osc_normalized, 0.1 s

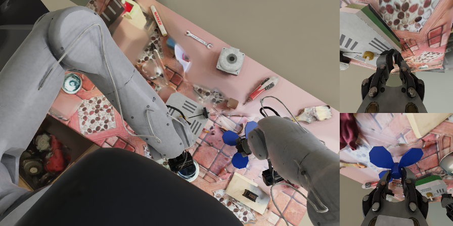R 374 -159 69, 0 0 -100, -82 57 0, 30. L 270 90 78, 11 19 -98, -83 56 1, 7. Camera 198 8 1078, 13 8 -99, 54 -84 0

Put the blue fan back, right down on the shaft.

[0.000, 0.000, 0.000, 0.000, 0.000, 0.000, 1.00, -0.004, 0.003, 0.000, 0.002, -0.008, -0.075, 1.00]
